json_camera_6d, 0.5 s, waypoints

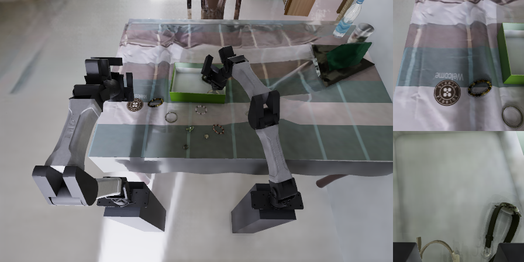R 95 -223 1087, -52 15 84, 26 -91 33, 22. L -284 -135 825, 3 -32 95, 100 2 -2, 74. Camera 886, 0 -49 -87
{"right": {"position": [0.095, -0.223, 1.087], "rotation": [-0.810, -0.392, -0.435, 0.263, -0.907, 0.328], "gripper": 0.022}, "left": {"position": [-0.284, -0.135, 0.825], "rotation": [0.016, -0.945, -0.325, 0.999, 0.024, -0.022], "gripper": 0.074}}

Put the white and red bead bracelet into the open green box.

{"right": {"position": [0.105, -0.243, 1.007], "rotation": [-0.802, -0.447, -0.396, 0.336, -0.886, 0.320], "gripper": 0.022}, "left": {"position": [-0.284, -0.135, 0.825], "rotation": [0.015, -0.946, -0.324, 0.999, 0.024, -0.023], "gripper": 0.074}}
